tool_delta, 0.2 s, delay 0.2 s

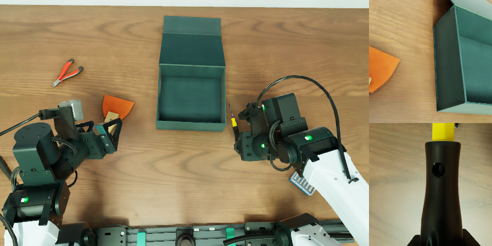R 169 674 165, -35 92 16, 93 33 13, 19. L -170 610 199, 36 55 75, 88 -47 -8, 78. Camera 785, 3 95 32, 100 -4 0

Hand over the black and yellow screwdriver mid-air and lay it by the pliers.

R524432500527504511481 L508528518479470487490
